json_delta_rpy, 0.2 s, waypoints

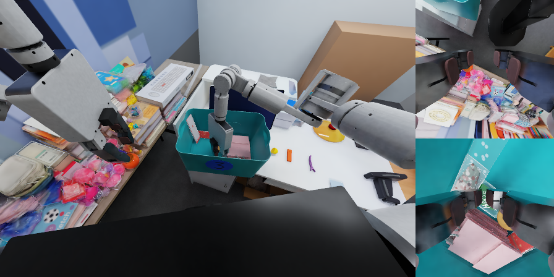R 418 -120 22, -16 1 -99, 94 31 -15, 22. L 331 233 345, 0 0 -100, -100 4 0, 60. Base. Head -9 54. Camera 62 -10 741, 57 -8 -81, -14 -99 0

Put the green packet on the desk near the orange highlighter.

{"right": {"position": {"x": 3.6, "y": 5.8, "z": -1.0}}, "left": {"position": {"x": 0.2, "y": -0.2, "z": -0.1}, "rotation": {"roll": 0.0, "pitch": 0.1, "yaw": 0.1}}, "base": {"forward": 0.1, "left": 0.1, "turn_left": 0.0}, "head": {"pan": 0.1, "tilt": -0.1}}
